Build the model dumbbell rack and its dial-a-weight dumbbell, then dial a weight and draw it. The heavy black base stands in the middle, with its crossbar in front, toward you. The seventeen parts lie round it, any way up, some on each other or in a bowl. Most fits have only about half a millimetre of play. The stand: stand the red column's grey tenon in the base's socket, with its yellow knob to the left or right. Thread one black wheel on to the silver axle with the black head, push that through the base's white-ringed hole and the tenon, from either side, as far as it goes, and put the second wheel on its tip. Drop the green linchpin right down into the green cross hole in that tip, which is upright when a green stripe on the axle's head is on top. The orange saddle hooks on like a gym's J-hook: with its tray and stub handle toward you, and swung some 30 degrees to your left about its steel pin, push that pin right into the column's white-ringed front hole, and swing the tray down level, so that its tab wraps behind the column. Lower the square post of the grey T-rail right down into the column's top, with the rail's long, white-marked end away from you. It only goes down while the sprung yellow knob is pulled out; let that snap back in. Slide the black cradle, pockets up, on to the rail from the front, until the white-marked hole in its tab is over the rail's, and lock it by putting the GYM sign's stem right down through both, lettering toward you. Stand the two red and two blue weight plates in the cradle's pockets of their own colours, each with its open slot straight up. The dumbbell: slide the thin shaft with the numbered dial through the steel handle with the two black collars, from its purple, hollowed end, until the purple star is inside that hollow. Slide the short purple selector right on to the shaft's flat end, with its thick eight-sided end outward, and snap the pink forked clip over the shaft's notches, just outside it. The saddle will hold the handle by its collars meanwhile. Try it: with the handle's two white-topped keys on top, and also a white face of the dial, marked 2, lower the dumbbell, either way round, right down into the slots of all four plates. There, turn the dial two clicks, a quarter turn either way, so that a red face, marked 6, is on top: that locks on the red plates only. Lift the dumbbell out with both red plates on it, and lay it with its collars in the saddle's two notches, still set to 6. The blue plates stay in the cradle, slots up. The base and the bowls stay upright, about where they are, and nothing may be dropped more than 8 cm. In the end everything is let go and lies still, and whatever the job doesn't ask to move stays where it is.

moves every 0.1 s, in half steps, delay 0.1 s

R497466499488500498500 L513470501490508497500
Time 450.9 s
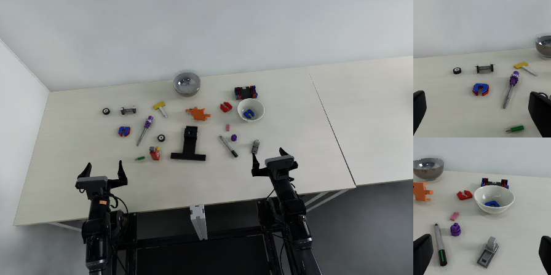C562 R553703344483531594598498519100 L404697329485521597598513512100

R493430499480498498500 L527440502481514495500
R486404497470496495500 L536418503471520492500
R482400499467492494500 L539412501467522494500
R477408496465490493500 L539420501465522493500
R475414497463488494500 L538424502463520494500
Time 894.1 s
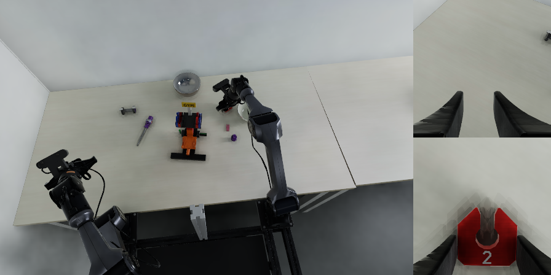C562 R520746427484597519579501561054 L379692327459568562583499556029

R502456506 L545494553499530492500
R489440500509498501490 L545492546500528494500
R476424495514496503490 L548492543500528494500
R468412490519494505490 L556492546500532494500
R470432495517494504490 L540494535500522494500
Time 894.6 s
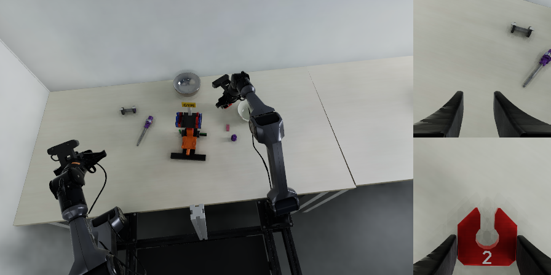C562 R518736426483596522578500562054 L389691336476569568593495538029

R471434492519494505490 L543492532500522494500
R471430488522494506490 L550490533500526494500
R467420483525494507490 L563488537501532493500
R474434494519496505490 L547492526500524496500
R472432490520496507490 L551492524500524496500
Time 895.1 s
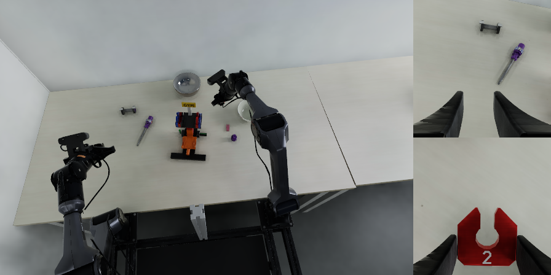C562 R511721423478591535576494565054 L400689343493569572598491519029

R469430482521494509490 L557490524500526496500
R466420475525494509490 L568488528501530493500
R475436486520496507490 L550490521500522496500
R473434483523494508490 L553492517500522496500
R471432477523494510490 L560490519500526494500
